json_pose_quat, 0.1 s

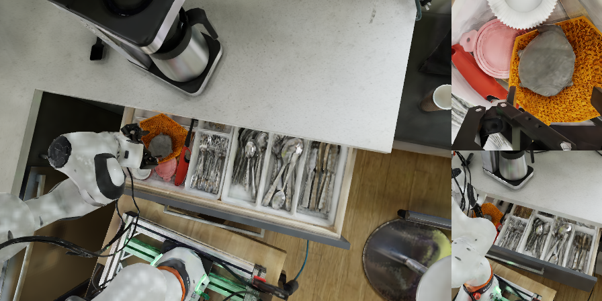R 331 226 -67, 17 -13 -98, 67 75 2, 87. Camera 384 -153 753, 1 18 -98, 33 -93 -16
{"arm": {"position": [0.331, 0.226, -0.067], "rotation": [0.104, 0.355, 0.929, -0.028], "gripper": 0.087}}

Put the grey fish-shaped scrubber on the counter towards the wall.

{"arm": {"position": [0.329, 0.226, -0.072], "rotation": [0.106, 0.353, 0.929, -0.020]}}
